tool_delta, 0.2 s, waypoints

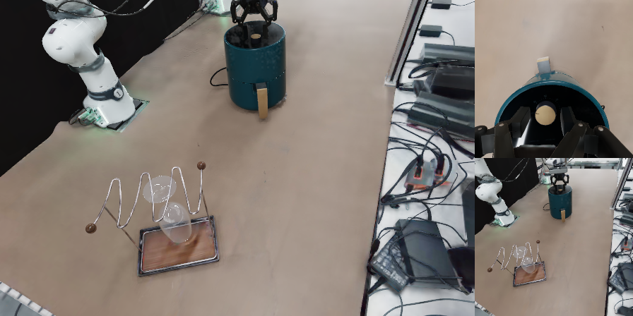R 16 447 919, 0 100 -1, -100 0 9, 46. Camera 724, -7 75 66, 100 10 0

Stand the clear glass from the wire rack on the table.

R518507470500500500501
